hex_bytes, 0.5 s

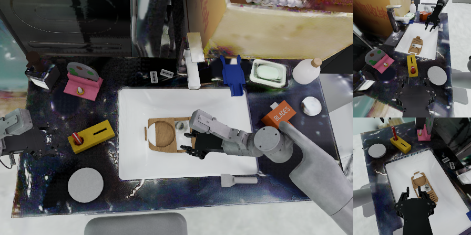R 133 783 221, -64 73 22, 28 -4 96, 31. L -219 751 207, 72 62 32, 40 1 -92, 31. Camera 1012, 12 93 35, 99 -13 0

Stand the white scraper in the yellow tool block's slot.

5DE78062F8BB79172D9058008008008008008008CE
